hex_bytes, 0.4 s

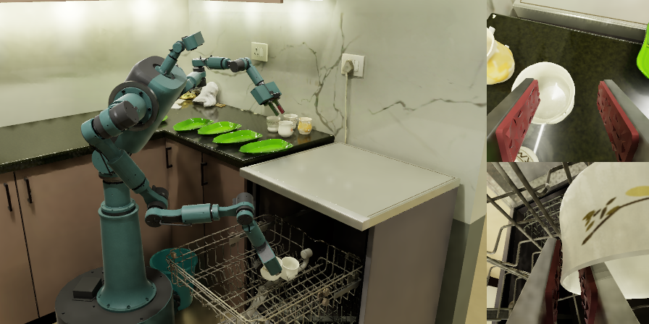R 111 920 1442, 38 87 31, -33 -19 93, 9. L 165 553 2192, 55 74 -39, -59 2 -80, 35. Camera 671, 0 34 94, 100 0 0

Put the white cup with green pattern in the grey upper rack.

81B7E883E8047F47F9FFF7C28098867FF80A7FD958
